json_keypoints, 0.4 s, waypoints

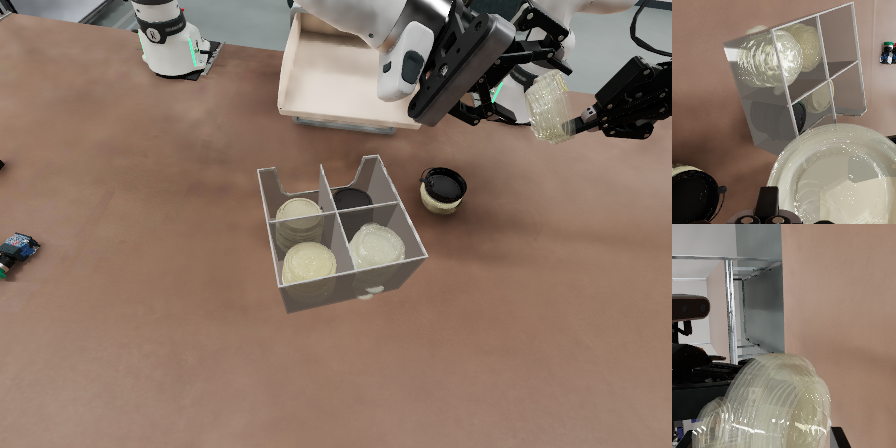R 522 256 347, -1 94 -34, 0 -34 -94, 76. L 520 334 307, 1 -74 -67, 1 -67 74, 1. Camera 932 5 567, -59 2 -81, -9 99 9
{"right": {"points": [524.0, 143.5, 388.3, 522.3, 272.7, 392.5, 522.1, 239.7, 302.0]}, "left": {"points": [519.0, 422.9, 387.3, 520.0, 326.8, 314.6, 519.7, 341.2, 298.8]}}

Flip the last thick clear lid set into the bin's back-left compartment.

{"right": {"points": [519.4, 149.8, 388.2, 517.3, 279.0, 391.8, 517.7, 245.7, 301.5]}, "left": {"points": [515.2, 423.5, 390.4, 516.8, 328.0, 317.1, 516.6, 341.4, 302.3]}}
